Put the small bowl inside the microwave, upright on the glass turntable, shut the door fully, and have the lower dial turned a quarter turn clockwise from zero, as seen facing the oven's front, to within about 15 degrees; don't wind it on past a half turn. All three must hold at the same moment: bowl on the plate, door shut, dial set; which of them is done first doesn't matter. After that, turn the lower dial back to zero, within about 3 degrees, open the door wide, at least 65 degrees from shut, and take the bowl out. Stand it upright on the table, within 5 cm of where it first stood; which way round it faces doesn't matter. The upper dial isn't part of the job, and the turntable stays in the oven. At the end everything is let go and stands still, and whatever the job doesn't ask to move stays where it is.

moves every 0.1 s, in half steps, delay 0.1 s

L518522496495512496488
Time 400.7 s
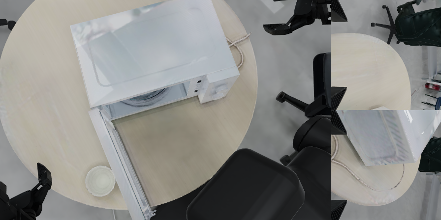C577 R577723388423559526533501595108e635692285 L398720261464557574589498546109e476710167

L536544489492524494488
L557576478484536491470
L572594472481544488475
L585598461478546486462
L592594455479544484473
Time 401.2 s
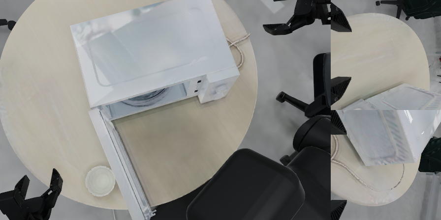C577 R577723388423559526533501595108e635692285 L411734258489566575598495519078e473704155

L594582453481540485465
L593576450481536488476
L570556461486526492477
L550542470490518493487
L524520485495510496493
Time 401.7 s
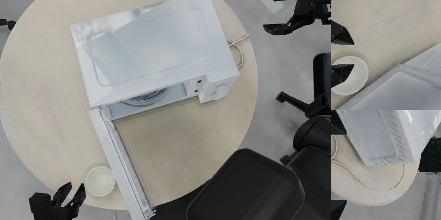C577 R577723388423559526533501595108e635692285 L431751248518575564598485490036e471695143

L508508493
hold
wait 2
L502518511
L502536527
L505548536
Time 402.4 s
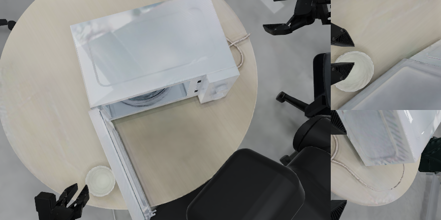C577 R577723388423559526533501595108e635692285 L433755248520576562598484487031e471695143

L505552536
L507544528
L504536521
L502518511
L501506506
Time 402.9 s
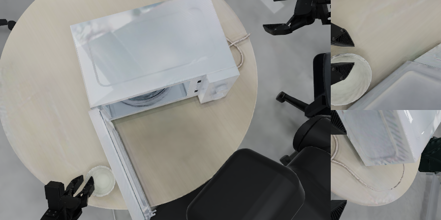C577 R577723388423559526533501595108e635692285 L435766254521576562598484487031e470699149

L498498503500498500469
L498498503500498500469
L499498504502500501479
L499498504
hold
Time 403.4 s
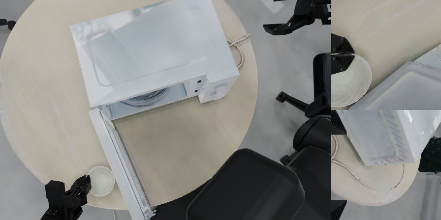C577 R577723388423559526533501595108e635692285 L435766255520576562598484487005e470700150

hold
L500484500
L500466500
L500458500
L500464500
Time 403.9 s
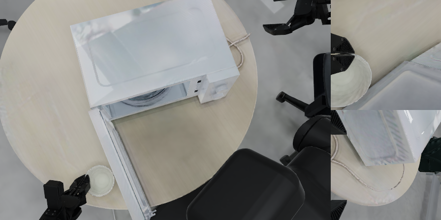C577 R577723388423559526533501595108e635692285 L434762255520576562598484488005e470699149

L501480498
L500492500
hold
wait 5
L500474507500508500496
L499450514500516500496
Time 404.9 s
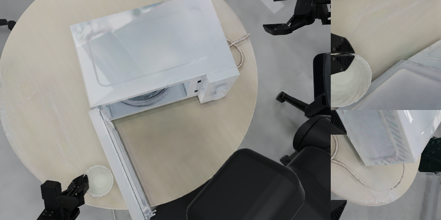C577 R577723388423559526533501595108e635693284 L435758255521576562598484486005e468698149

R501500473500498503494 L491418526500524503496
R501502446502498504494 L491400531502530501496
R505506408502496507484 L485388536502534504496
R506506384501496508487 L485388536500534503496
R508508370501496508479 L485388536500534503496
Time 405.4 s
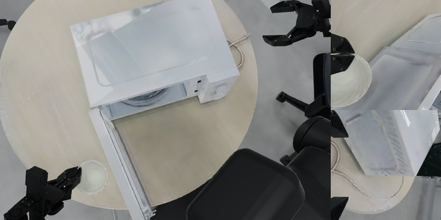C577 R577723375420555525530501595098e635695272 L434736261537575554591483462005e452689155

R508506370504496508485 L485388536502532504496
R508506370503496510479 L488388539502532504496
R508508368501496508485 L493388540500532503496
R508508368501496508479e499446373 L508398546502528504496
R507506369501496508485e510420382 L523408553503522502496
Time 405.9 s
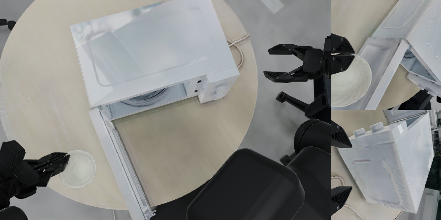C577 R578724342415547522525500597069e632692240 L433709269551576541576483438005e436677169

R503512364500494507479 L550430556502514501496e471462558
R495510365500494507485 L566446558502508501496e476466552
R477512365499492504481e543360447 L584468554500502503496
R461508367499490504487e529378465 L595482557503496502496
R431500382499486504487 L604494554502494501496
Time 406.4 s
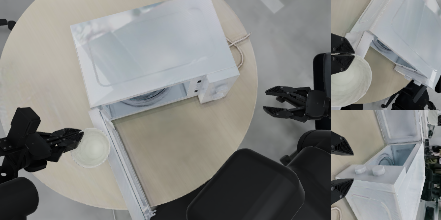C577 R575724311411540520521497598042e638667219 L449696282553576538572483433005e431672185

R411494402502486504492 L606498553502492501496
R391484429506488505494e507466498 L607510551502494501496
R384482442505488504500e512478507 L605520550502494501496
R378478449506486502500 L597540541500494500496
R375478460506488502500 L587554531e501492528
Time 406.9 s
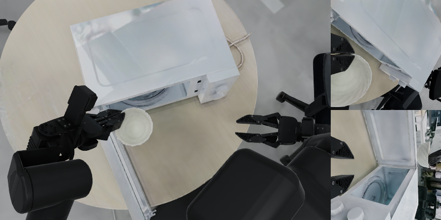C577 R550723291408538512510493599031e640656217 L474699295550576542576484437005e436679201

R370472466508488503500e521534541 L572578527499494502496
R369470468508488503500e531546561 L575598520
R375472460505484504500 L569604505e522540487
R381470465506488505500 L549598505e511524476
R409474478506492505500e503572565 L530578500
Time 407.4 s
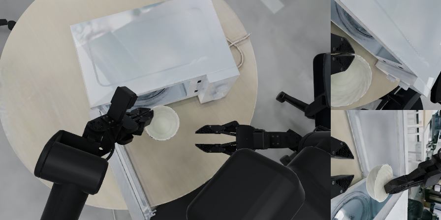C577 R520720283408539505500487599031e643667226 L491719300549576544578485439005e440685204

R433476482504492505500e508556569 L524558498
R467488485503492502500 L512528501
R486490495 L506510499
R496498499 L502500504
L499500504
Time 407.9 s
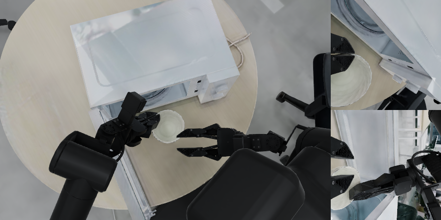C577 R509716280407537502496484599031e643677235 L494728300549576542578483439005e441688202

L500498503
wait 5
R484512501
R469524501
R457534500
R453538499e475556539
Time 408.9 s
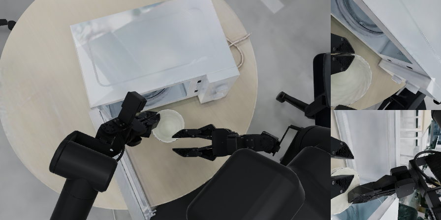C577 R505720280407538502496484599031e640682237 L494728300549576543578484439005e442688202

R462534501e484542541
R472528497
R486516499
R496506499
R500500500499502502470
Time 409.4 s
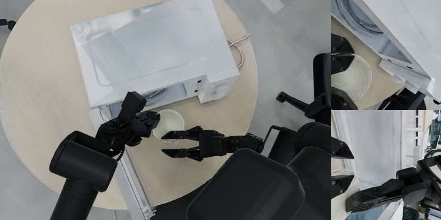C577 R498726280407537502496484599031e636690242 L494728300549576543578484439005e442688202

R500500500499500502470
R500502500498500499479
R502504501498500499494
R502504501498500499494
R502504501500500500494
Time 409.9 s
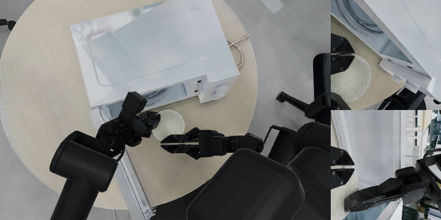C577 R498726280407537502496484599007e636690242 L495728300549576543578484439005e442688202

R500502500
R501502498
R501502498
hold
L499500502503498500522
L499500502503498500522
L498502499500500500518
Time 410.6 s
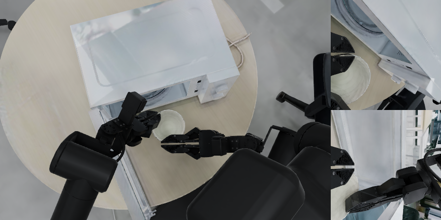C577 R498727280407537502496484599007e636690242 L494728301549576544578484440014e442688202

R497494500 L502504497497500500507
R497494500
R497494500
R499496502
hold
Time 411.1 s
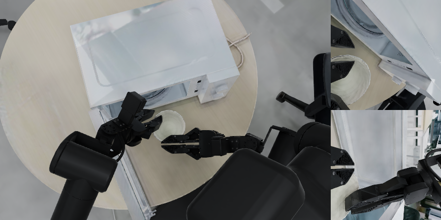C577 R498727280407537502496484599007e636690242 L494728301548576543578484440026e442688202

L496480495
L490458490
L477442485
L467438477e466458482
L466450479e465454476
L467462487
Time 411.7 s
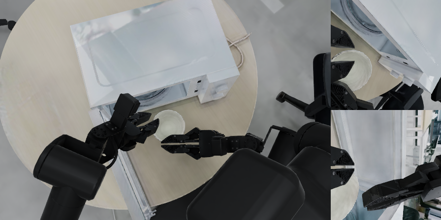C577 R498727280407537502496484599007e636690242 L491718296550576542578483440026e438683200

L483480492
L492494497e492488491
hold
L496502499
hold
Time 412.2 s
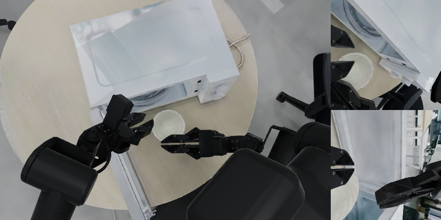C577 R498727280407537502496484599007e636691242 L488714295549576543578484440026e435678197

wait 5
R495524506500502500494 L495488476504508501500
R490548513500504500494 L491476453507516500500
R483568522498510499494 L485466431510522503490
R475570529498514499494e473534519 L486462419512526504490
R467554537498522499494e467538517 L484462412512528504486e489432389
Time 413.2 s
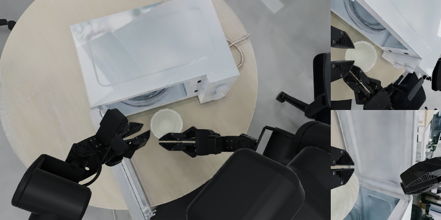C577 R496736284407537507501484599007e632694243 L486709284554573541570488430022e431671184

R460538540500526500494 L484462412512528504491
R452524554500534500494 L475466413513524502492
R448522568498540499494e430546497 L471468415513522500500
R447512573499540502494e427546510 L455482420512514494492
R448508571499536502494 L440492427513506490494
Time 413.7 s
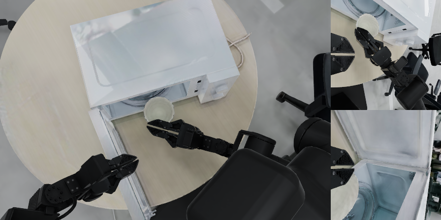C577 R486744300414537534530484594007e619704243 L480699263563569537552498415004e433654156

R450506572499536502494 L422510438512498484500
R453504575500536500494e413536515 L417518447510492480500
R455506576500534500494e421534538 L423530456509490479500
R455502576502530501494 L429536461507490480500
R456504577500528500494 L452548474505492484500
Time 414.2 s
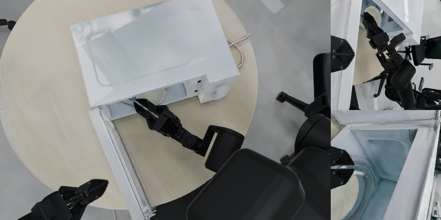C577 R476746320430537561559484579007e599713247 L462700250570554547554502416000e441642141

R458504578500524500494e431520573 L472556484504494488500
R465502566502518501494e446514567 L506568499503498492500
R473504552503514500494 L522580507
R484514528501508498494 L530566507
R490520510e495502534 L525552507
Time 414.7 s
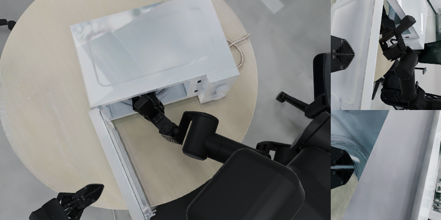C577 R468747336442537572573484567007e585717259 L459716248572547551558501418000e440649144

R499518502e505500529 L514526505
R500506500 L507508500
hold
hold
hold
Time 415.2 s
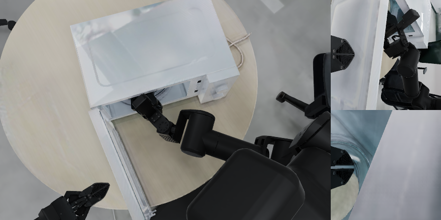C577 R467749337442537573573484566007e584717263 L461721249572547551557500418000e439652145

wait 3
R500502500500500500520
R500502500500500500520
R500502500500500500517
R500502500500500500507
hold
hold
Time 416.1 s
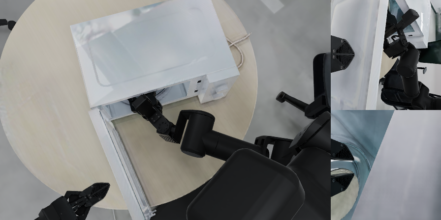C577 R467750337442537573573484566025e585717263 L461720249572547551557500418000e439652145

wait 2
R508480489
R517462478
R530450460
R543452447e559494512
R548470434506488499500e587488534
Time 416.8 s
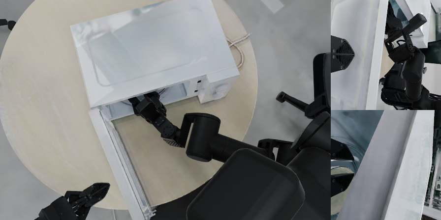C577 R472742331443537573574484565026e590716262 L461721249572547551557500418000e439652145

R547484432512474497500
R559508419516464495500
R567518412521458496500
R584528416528460489500
R594526423534466485500
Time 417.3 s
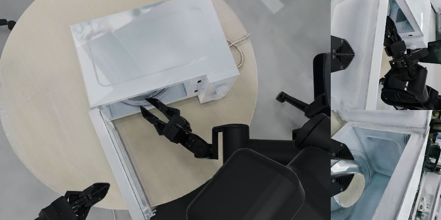C577 R486740313426528561554471579026e616708271 L461721249572547551557500418000e439652145

R602522442537480481509
R606518460540490477509
R603512473541498476512
R603512483544502476508e547458488
R599510485543504477511e540462480 L523502510500498500500
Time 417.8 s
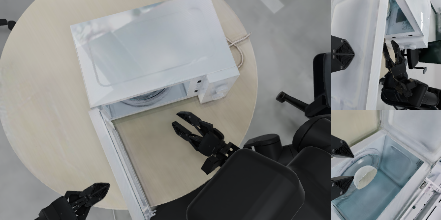C577 R511743303423518561537435566037e635694278 L461721249572547551557500418000e439652145

R604516489541506476508 L547502518500494500500
R596514493541506473510 L575500524498488499500
R589514495540506470506 L588500527498480499500
R572508502535506467506 L599498535500480497500
R560508508533506463500 L595500540498480499500
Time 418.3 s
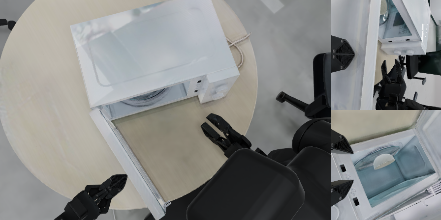C577 R535745303430510571521408533050e642687274 L475721256565547559567501426000e440651144

R548504514531508463500 L588498552498480499500
R542506514529510462500 L588494559500480497500
R534504518527510461500 L579494568502480497500
R527504521525512461500 L575494573502480497500
R523500523526512462500e481526478 L565494580501478498500
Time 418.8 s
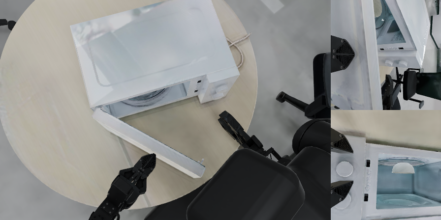C577 R547746307440512579487401505052e642688271 L494722272551548571581500442000e439661149

R520502523525510461500e477530480 L556492585501480498500
R523506523524512458500 L544490591501480498500e517610586
R520502523526512459500 L534490597501478498500e530608593
R511500516522508471500e482520474 L523492593502478497500
R515504514517506475500 L515496587501482498500
